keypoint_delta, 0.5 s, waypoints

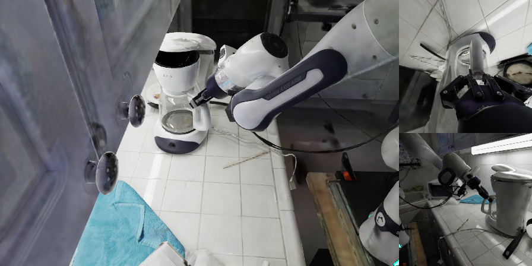R -10 511 735, -50 74 45, -65 2 -76, 29. Camera 681, 0 66 75, 100 0 0

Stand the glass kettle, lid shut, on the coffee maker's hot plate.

R499503496480501476517499519
